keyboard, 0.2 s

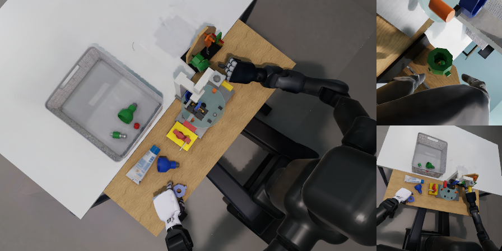R 104 1252 340, -83 46 31, -55 -71 -44, 55, tips -30 88 162, -35 160 176, -32 94 110, -52 98 108, -68 101 103. L -41 1324 -111, 29 94 17, -50 -1 87, 58, tips -7 102 161, -6 181 165, 9 105 109, 27 109 111, 48 115 108. Camera 1351, 0 99 10, 100 0 0

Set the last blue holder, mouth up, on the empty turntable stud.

R> z5 L> d2 f10 w2 z3
